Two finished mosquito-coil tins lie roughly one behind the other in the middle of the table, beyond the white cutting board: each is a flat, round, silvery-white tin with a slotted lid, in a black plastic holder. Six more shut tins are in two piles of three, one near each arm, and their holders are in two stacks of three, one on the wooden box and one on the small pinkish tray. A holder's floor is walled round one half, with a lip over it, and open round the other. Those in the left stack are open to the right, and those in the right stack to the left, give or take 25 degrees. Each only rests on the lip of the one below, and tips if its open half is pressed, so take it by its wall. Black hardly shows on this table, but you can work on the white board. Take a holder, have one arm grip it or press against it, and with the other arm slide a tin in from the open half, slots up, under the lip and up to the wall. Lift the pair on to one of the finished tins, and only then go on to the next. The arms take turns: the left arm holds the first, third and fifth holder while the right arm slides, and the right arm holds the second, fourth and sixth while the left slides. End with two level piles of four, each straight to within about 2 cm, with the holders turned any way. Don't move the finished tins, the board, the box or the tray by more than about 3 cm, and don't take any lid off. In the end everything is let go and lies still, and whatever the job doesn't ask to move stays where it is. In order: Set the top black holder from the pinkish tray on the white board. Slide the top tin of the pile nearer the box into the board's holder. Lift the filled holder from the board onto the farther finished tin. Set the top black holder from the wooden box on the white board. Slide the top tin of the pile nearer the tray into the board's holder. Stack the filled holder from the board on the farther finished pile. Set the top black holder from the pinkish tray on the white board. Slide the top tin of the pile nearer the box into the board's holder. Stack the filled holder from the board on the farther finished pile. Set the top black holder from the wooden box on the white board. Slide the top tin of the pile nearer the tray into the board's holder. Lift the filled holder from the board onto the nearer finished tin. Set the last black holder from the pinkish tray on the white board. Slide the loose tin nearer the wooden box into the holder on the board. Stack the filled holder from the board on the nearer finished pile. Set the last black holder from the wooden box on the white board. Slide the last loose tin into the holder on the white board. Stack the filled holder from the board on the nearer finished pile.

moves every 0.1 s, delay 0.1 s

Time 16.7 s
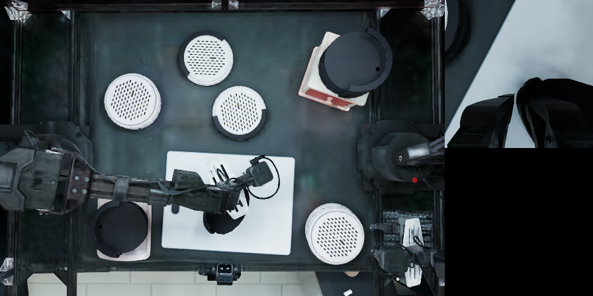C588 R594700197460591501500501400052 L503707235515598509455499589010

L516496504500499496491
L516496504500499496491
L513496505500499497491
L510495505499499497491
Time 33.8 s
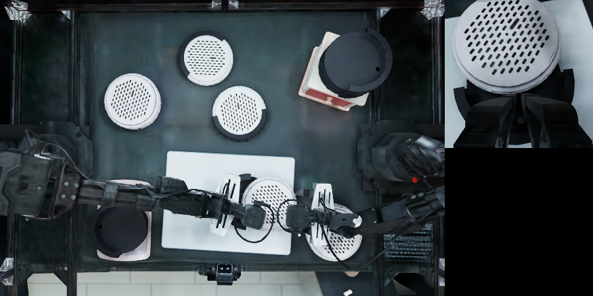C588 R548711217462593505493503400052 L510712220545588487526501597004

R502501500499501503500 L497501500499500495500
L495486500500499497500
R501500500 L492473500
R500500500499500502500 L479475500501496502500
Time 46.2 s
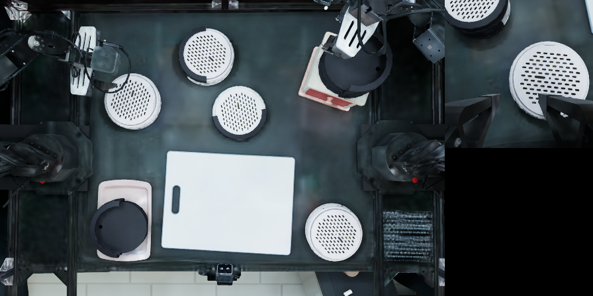C588 R559665319479597513451501413061 L430690303542591497517496599049

R533483503501510500500 L477511485496501501500
R537487502500511500500 L476513483496502501500
R532490502500510500500 L481512486496501501500
R530497502500509500500 L483515487495501501500
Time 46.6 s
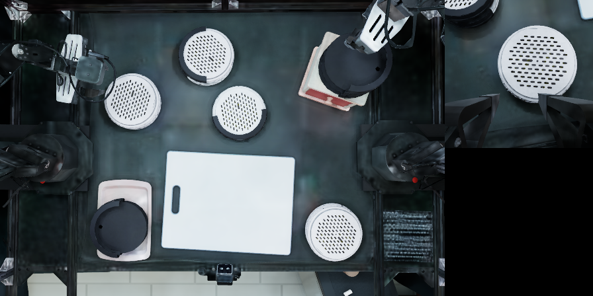C588 R571661319482597515441502419061 L422691299541591497519495598049

R527503500500508499500 L485518487495501501500
R527504500500508499500 L486519488495501501500
R517501500500505500500 L491514490496500501500
R512502501501504501500 L494513492496500500500
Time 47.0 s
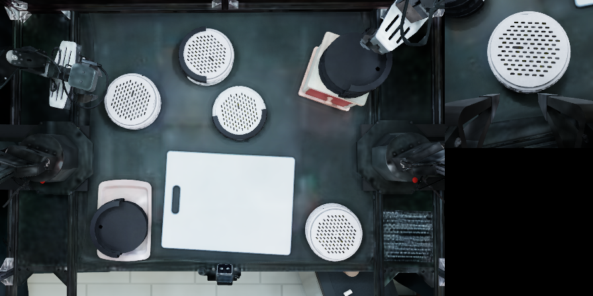C588 R580663319486598515434502424061 L417694297540592495521496598049

R511504501501503501500 L495513492496500500500
R511504502501503501500 L494514492495500500500
R510503502501503501500 L495512492495500500500
R508502502501503501500 L496511492495499500500
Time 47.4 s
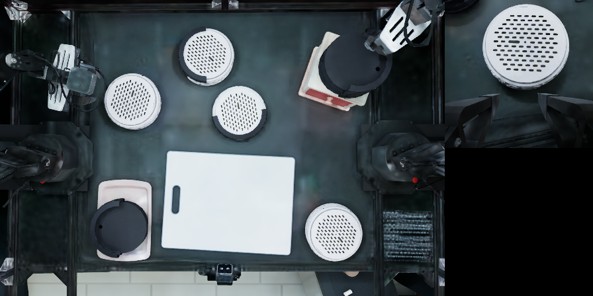C588 R583666319487598514432502427061 L416696296540592496522495597049

R507500502 L497511493495499500500
R507501501 L497511493495500500500
R508501501501502501500 L497511493495500500500
R506501501 L496511492495499500500
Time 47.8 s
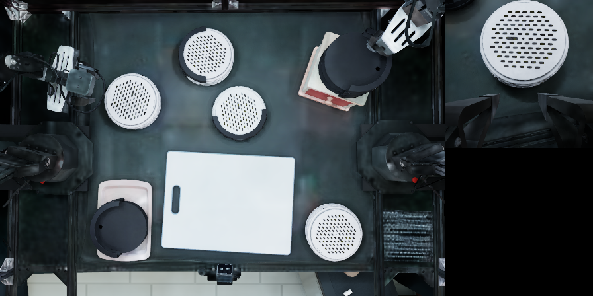C588 R585668319488598514430502428061 L415697295539592496522495597049

R504499502 L497510493495499500500
R503497502 L499509494495499500500
R501496502 L500507494495500500500
R502496501 L500507494495500500500
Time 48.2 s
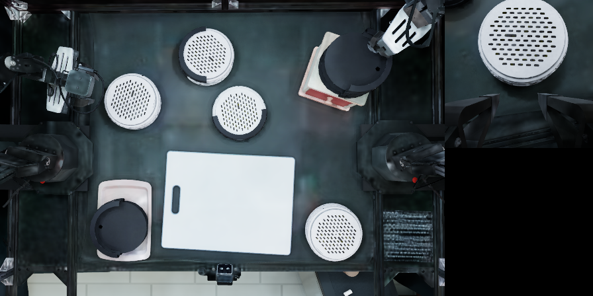C588 R586669319488598514430501429061 L414698295539592496522495597049

R501496502 L500507494495500500500
R501496502 L500506495496499500500
R501496502 L500504496
R500497501 L500502499
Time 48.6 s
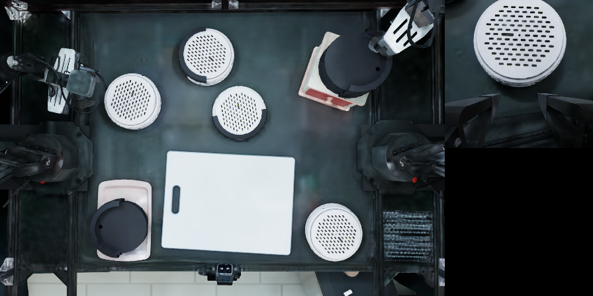C588 R587668319487598514429501429061 L414699294539592493522498598049

hold
hold
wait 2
R500505500501502500500
R499511500501503500500
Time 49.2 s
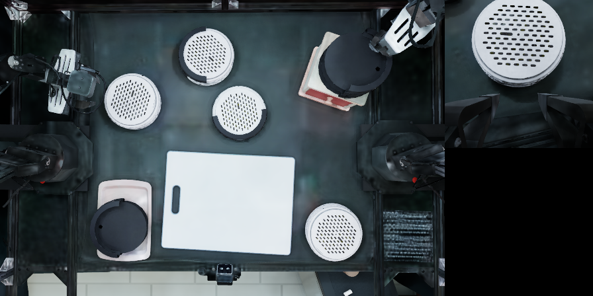C588 R587668319487598515429501429061 L414700294539592492522499598049

R500517498
R500520497
R500515497
R500509497
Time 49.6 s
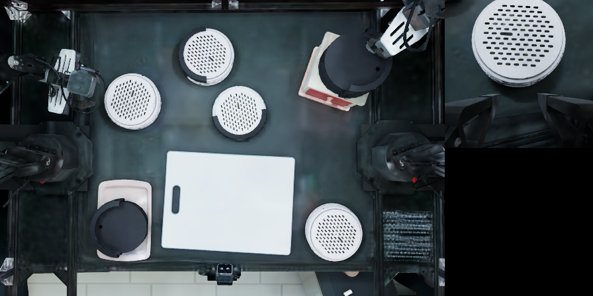C588 R587672320487598517428502431061 L414700294539592492522499598049

R499506497498500499460
R499505497498500499460
R500505497498500499460
R499505497498500499473
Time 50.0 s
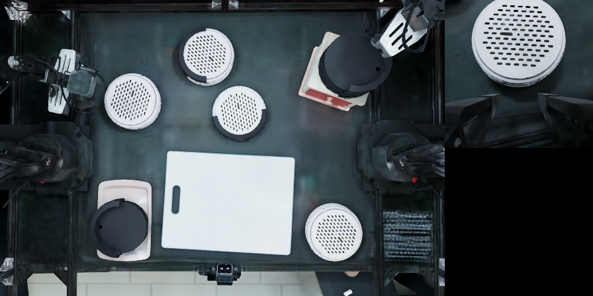C588 R587672320487598518428503431024 L414700294539592492522499598049

R499506497498500499482
R500505497498500499482
R499505497498500499482
R499501497
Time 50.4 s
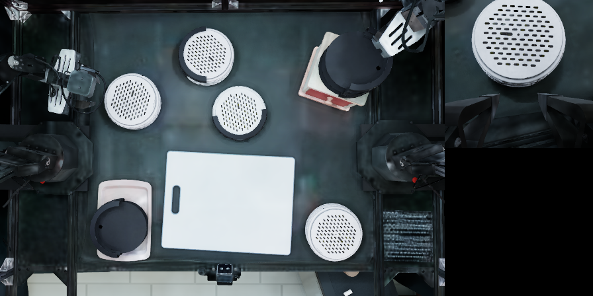C588 R587672320487598517427503432020 L414700294539592492522499598049

R499496497
R495483494499498500490
R490471491
R483466486501497500490
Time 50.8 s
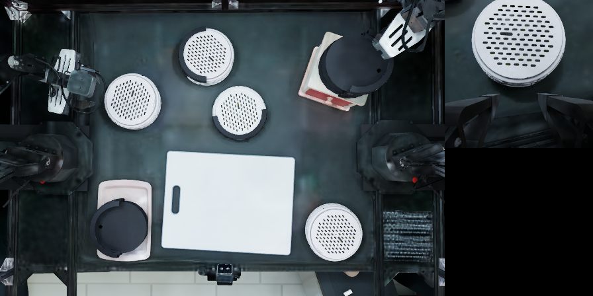C588 R586671317488598514427501431020 L414700294539592492522499598049

R478465482502496501490
R480472484503496501490
R477479481503497501490
R474485477502497501490
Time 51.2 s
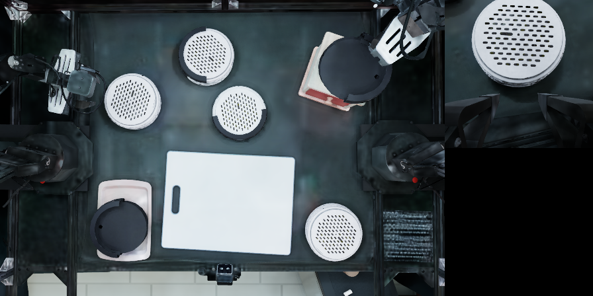C588 R580662311488598513430501429020 L414700294539592492521499598049

R472488475502496501490
R472493475502496501490
R472497475503496501490
R472501474502496501490
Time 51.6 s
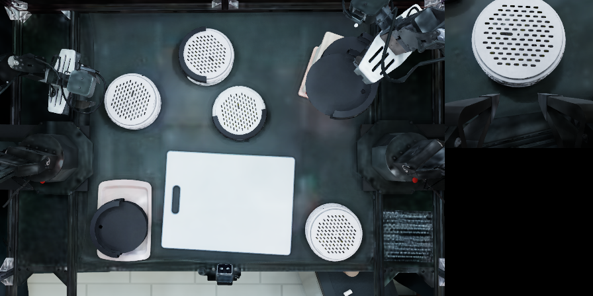C588 R570660302487598514432502427020 L414700294539592492521499598049

R473506474501496501490
R474511474501496501490
R473514473501497501490
R482510483
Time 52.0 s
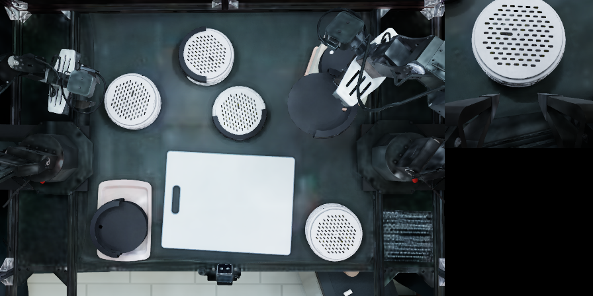C588 R560663292486598514435501424020 L414700294539592492521499598049

R482513484501497500490
R480517483
R475520476501496500490
R480515481500497500490
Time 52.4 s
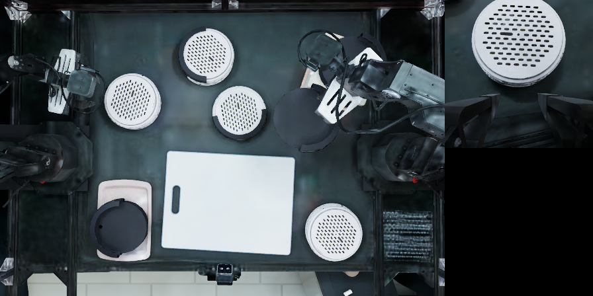C588 R553668285485598514437501423020 L414700294539592492521499598049

R480516483501497500490
R479518481
R475521476501496500490
R480515481500496500490
